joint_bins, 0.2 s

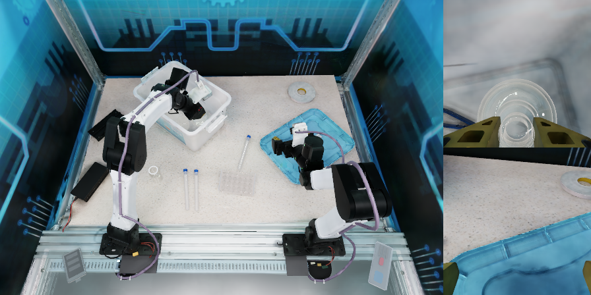R joints 4 90 21 46 -7 -5, 382 -253 86, 90 20 -38, 23 -97 3, 93. L joints -18 125 102 -38 18 30, 493 93 103, 36 -43 -83, -79 -61 -3, 22. Camera -169 0 953, 50 0 -87, 0 -100 0

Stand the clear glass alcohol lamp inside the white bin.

128 128 128 128 128 128 255 128 128 129 128 128 128 14
